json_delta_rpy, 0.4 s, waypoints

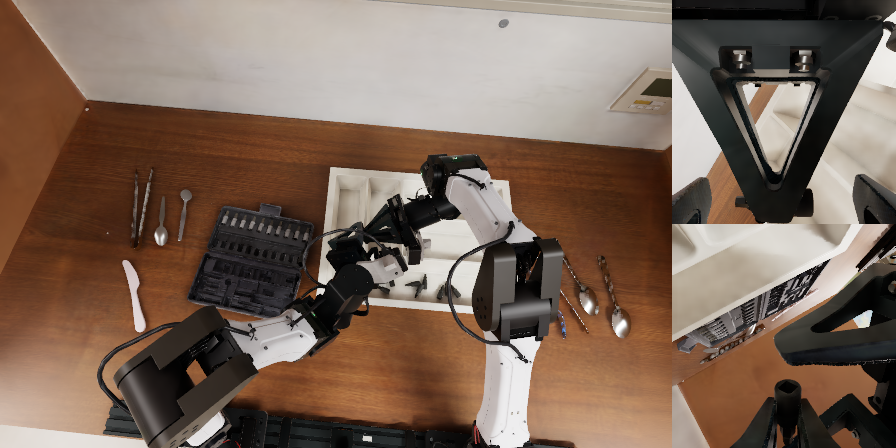R 374 -9 135, -32 85 -41, -86 -7 51, 11. L 365 -5 133, 92 -24 -32, -40 -54 -74, 68. Camera 58 35 845, 43 3 -90, 10 -99 2

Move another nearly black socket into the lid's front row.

{"right": {"grip": 0.05}, "left": {"grip": 0.53}}
